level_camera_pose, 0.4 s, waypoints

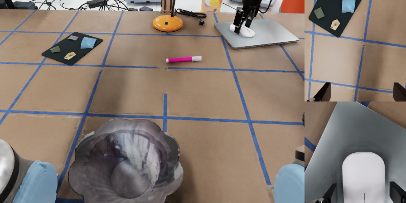R 393 452 849, 0 100 -1, 76 0 65, 75. L -212 154 584, -2 100 -3, 100 3 8, 88. Camera 481, -1 73 68, 100 1 0
R598613462500600499576500565075 L447539396498600497600503508088

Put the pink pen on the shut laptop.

R598613463500600500576500565082
